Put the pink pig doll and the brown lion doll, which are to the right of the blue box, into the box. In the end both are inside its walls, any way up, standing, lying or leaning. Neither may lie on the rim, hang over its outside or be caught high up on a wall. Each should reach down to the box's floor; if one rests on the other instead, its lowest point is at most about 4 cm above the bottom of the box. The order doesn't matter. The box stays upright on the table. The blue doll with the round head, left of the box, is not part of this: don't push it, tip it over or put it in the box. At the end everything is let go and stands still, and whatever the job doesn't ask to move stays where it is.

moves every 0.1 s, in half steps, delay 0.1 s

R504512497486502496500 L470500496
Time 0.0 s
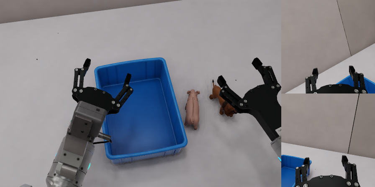C558 R545635349454490588589490545072e602649219 L483632348530490595594523473073e439649209

R507526491471504490500 L441500490
R509510493483504494500 L450502494
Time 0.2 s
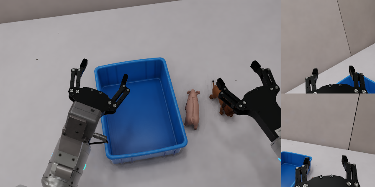C558 R545638348455498589589492545072e602649219 L480632348530490595594522473073e438649208

R507508493483504494500 L453502492
R511524491471506490500 L441502490
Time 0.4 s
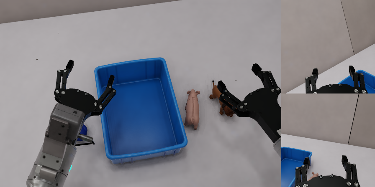C558 R545639348456506589589493545072e603648219 L475632347530490595594522473073e435648206

R509506495483504494500 L450502494
R509506495483506494500 L456504494
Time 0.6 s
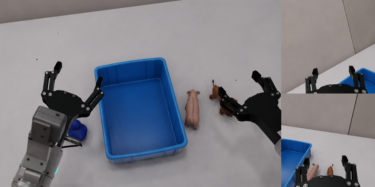C558 R546642347457516589590495544072e603648220 L469632346530489595594522473073e433647205

R511522491471508490500 L449504491
R507518491469506490500 L438504492
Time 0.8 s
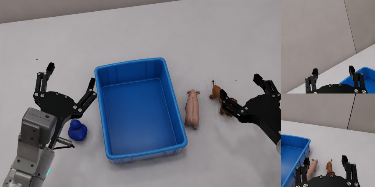C558 R547645346460526588591496542072e602648221 L465632346530489595594522473073e431646204

R509516493469506490500 L446504493
R509516493469506488500 L454504494
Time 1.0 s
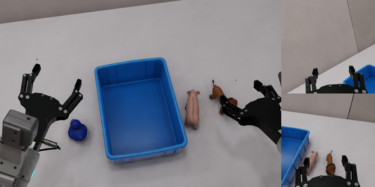C558 R548648344463539585591497541072e601649224 L459632345530489595594522473073e429645202

R509516493471506490500 L458504495
R504504499484504496500 L474506497
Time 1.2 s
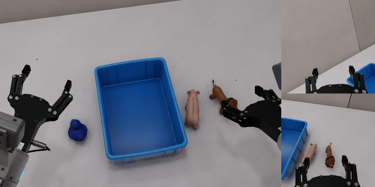C558 R549651343467550580592498540072e598649227 L455632344530489595594522473073e427644202

R506510499483504494500 L478504497
R509520493475506491500 L478504495
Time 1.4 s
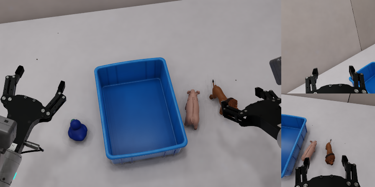C558 R549652342469556577592499539072e597649230 L453632344530489595594523473073e426644201

R506508499483506494500 L478504497
R514512500481504488500e567452559 L482504498
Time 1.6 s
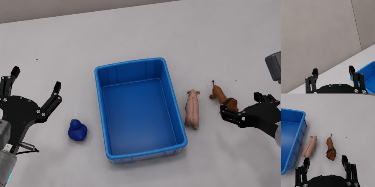C558 R549654341471563572593501537072e598647235 L451632344530489595594523473073e426643201

R510512497479504489500 L484502496
R514510500481504488500 L482504496
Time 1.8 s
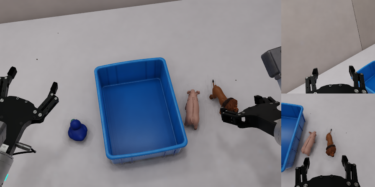C558 R550655341473569567593502536072e604642240 L449632343530489595594523473073e425643200

R508504503489502493500e528466536 L488504498
R508506503487502492500e519468539 L488504498
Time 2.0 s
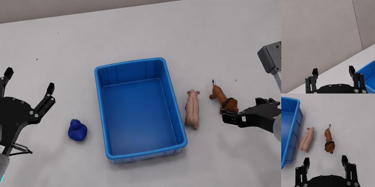C558 R550656340476574563594501535072e607639245 L448632343530489595594523473073e425643200

R510510497479504489500 L486502498
R510508499481504490500 L484502498
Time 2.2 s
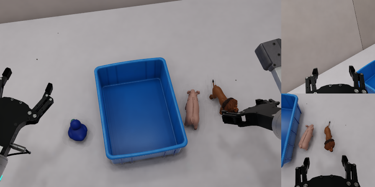C558 R551658340478579558594501534072e608636248 L447632343530489595594523473073e424643200

R503500504491502495500e505478527 L492504499
R501498504e508484513 L496504499
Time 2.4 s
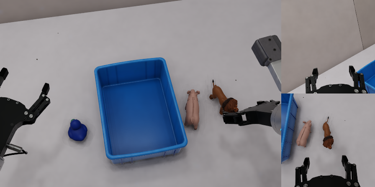C558 R551658339481583553594501533072e608634252 L446632343530489595594523473073e424642200

R505498505 L498504500
R504502501
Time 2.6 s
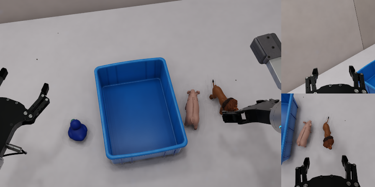C558 R551658340481583552594501533072e608632253 L446632343530489595594523473073e424642200

R504502501
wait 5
R500522518500498500500
R497544536500496500500
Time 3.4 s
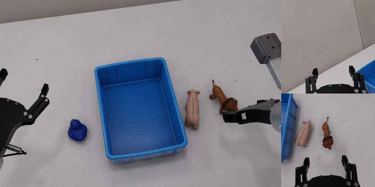C558 R552659341482583553595499532072e608632253 L445632343530490595594523473073e424642200

R487558537498494502500e511474524
R485556538e516462530
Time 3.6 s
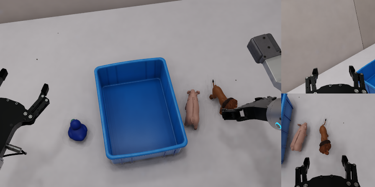C558 R552664345481583553594500534072e608632254 L445632343530490595594523473073e424642200

R498536528
R492528519500496500489
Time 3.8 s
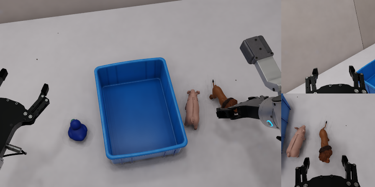C558 R551670348481583553594499534072e610628257 L445632343530490595594523473073e424642200

R487530523500498502489
R488528517498498502480e501478520
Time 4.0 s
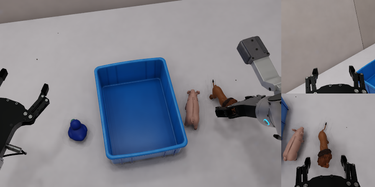C558 R551673351482583553594499535066e609627258 L445632343530490595594523473073e424642200

R486520512500498502485e505474521
R497508510500498500460
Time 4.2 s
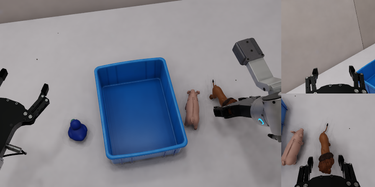C558 R550676352481583553594499535053e609626260 L445632343530490595594523473073e424642200

R494502501498498502460
R494498499500498502464
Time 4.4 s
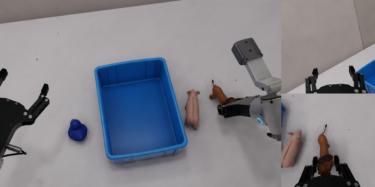C558 R550676353481583553594499535035e609624261 L445632343530490595594523473073e424642200

R492498499500498502468
R492480497500498502468e511480509
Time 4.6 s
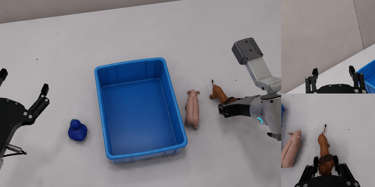C558 R550676353481583553594499535033e610624261 L445632343530490595594523473073e424642200

R492460497500498502468e514472514
R501426506502496498490
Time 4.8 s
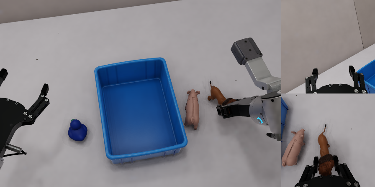C558 R549675352480583551593501536033e610622262 L445632343530490595594523473073e424642200

R499406504502490500490
R499394508504488501490
